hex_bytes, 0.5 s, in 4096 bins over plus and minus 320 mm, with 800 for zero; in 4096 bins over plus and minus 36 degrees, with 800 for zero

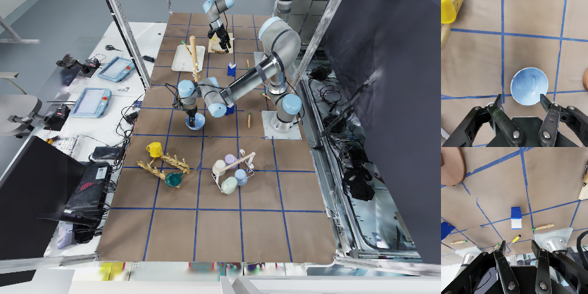R 84 799 1316, 48 86 -15, 30 0 95, 64. L -147 895 703, 1 99 14, -2 -14 99, 88. Camera 1015, 2 87 49, 100 -3 0

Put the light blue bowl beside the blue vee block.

80080080080080080045A7FC7F78097FA7F680C000
